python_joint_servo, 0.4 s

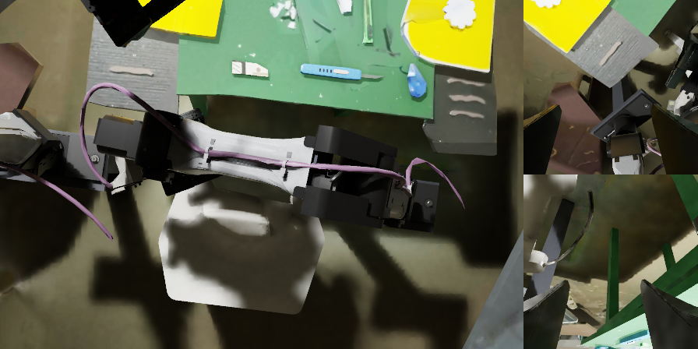R joints 86 120 87 -62 0 -32, 46 27 543, 0 -8 -100, 89 46 -4, 68. L joints -36 85 99 -88 3 11, 203 155 772, 19 -21 -96, -74 -67 0, 87. Camera -1 2 1374, 2 -9 -100, 13 -99 9
right.servo_j([1.497, 2.086, 1.522, -1.082, 0.004, -0.556])
right.gripper.move(0.068)
left.servo_j([-0.634, 1.483, 1.727, -1.528, 0.059, 0.188])
left.gripper.move(0.087)

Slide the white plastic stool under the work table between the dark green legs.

right.servo_j([1.929, 2.058, 1.451, -1.027, 0.020, -0.475])
right.gripper.move(0.076)
left.servo_j([-1.045, 1.508, 1.622, -1.531, 0.034, 0.210])
